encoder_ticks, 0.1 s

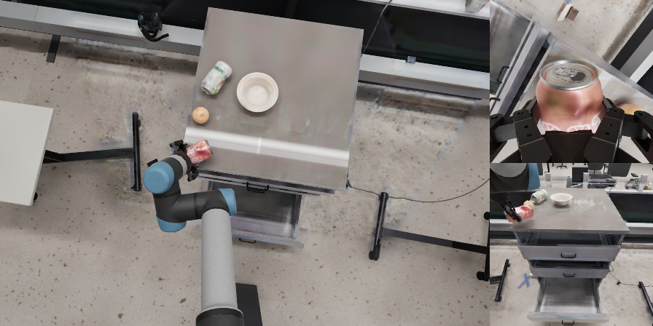R joints -167 -53 94 -151 -100 252, 687 254 59, 37 -10 -93, 82 51 27, 62. Camera 534 51 1137, 14 1 -99, 10 -99 0
151,1447,3121,325,906,4910,62

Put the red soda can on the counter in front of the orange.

150,1460,3126,315,906,4909,62
